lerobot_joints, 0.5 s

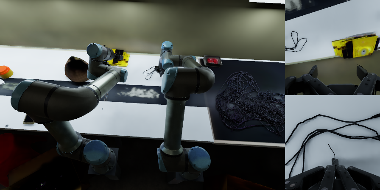R joints 92 -52 83 -123 -89 -164, 691 -95 28, 1 1 -100, -23 -97 -1, 1. L joints 79 -84 115 -165 -93 4, 647 254 258, 66 -18 -73, 26 97 0, 88. Camera -199 31 1067, 55 1 -84, 6 -100 2
{"right_j1.pos": 92.2, "right_j2.pos": -51.6, "right_j3.pos": 83.4, "right_j4.pos": -122.6, "right_j5.pos": -89.0, "right_j6.pos": -163.9, "right_grip.pos": 1, "left_j1.pos": 78.8, "left_j2.pos": -83.5, "left_j3.pos": 115.3, "left_j4.pos": -165.4, "left_j5.pos": -93.1, "left_j6.pos": 3.6, "left_grip.pos": 100}

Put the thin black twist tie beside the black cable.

{"right_j1.pos": 92.3, "right_j2.pos": -50.9, "right_j3.pos": 83.7, "right_j4.pos": -123.2, "right_j5.pos": -89.0, "right_j6.pos": -163.9, "right_grip.pos": 0, "left_j1.pos": 78.8, "left_j2.pos": -83.5, "left_j3.pos": 115.3, "left_j4.pos": -165.4, "left_j5.pos": -93.1, "left_j6.pos": 3.6, "left_grip.pos": 100}
